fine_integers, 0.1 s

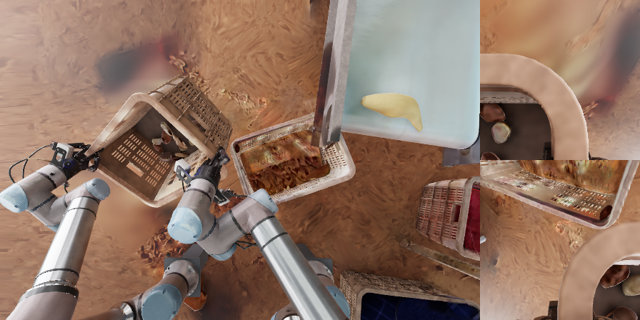R 517 79 591, 67 -13 -73, -37 79 -49, 24. L 561 594 486, 62 -22 -75, 71 57 42, 24. Camera 421 -38 1290, 10 6 -99, -2 -100 -6
51670,7876,59051,-7197,23315,-4562,2403,56143,59415,48617,11898,21210,1594,2371

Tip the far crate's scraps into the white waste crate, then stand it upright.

57391,1563,67190,-8595,21508,-5335,3,56537,52312,52302,9663,20805,1851,44
